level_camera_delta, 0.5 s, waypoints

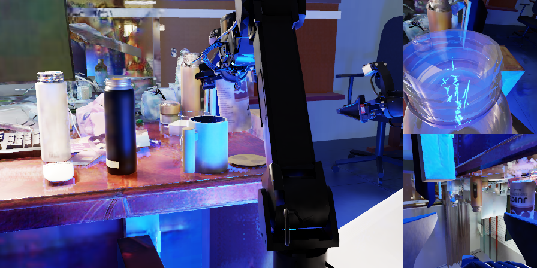R 355 197 1089, -70 24 67, -70 -3 -72, 88. L 70 127 1119, -2 33 94, 99 -14 7, 72. Camera 296, 0 23 97, 100 0 0

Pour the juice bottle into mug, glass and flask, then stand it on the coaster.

R500500500 L514504424494452464459
